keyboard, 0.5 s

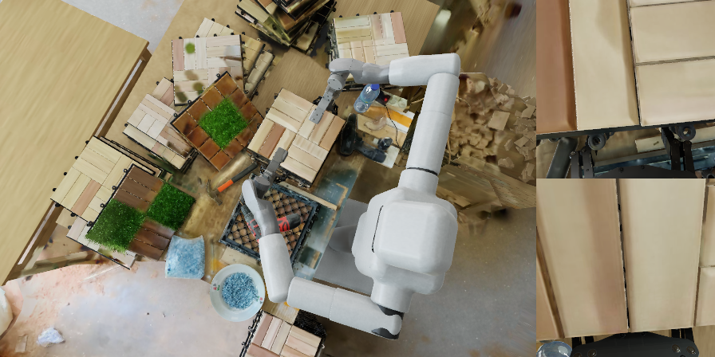R 229 1399 515, -7 99 -13, -86 0 51, 72. L 26 1399 264, 25 87 43, 87 0 -50, 72. Camera 1470, 0 99 16, 100 0 0

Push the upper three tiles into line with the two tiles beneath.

R> s2 q1 L> d4 s5 q1 l1
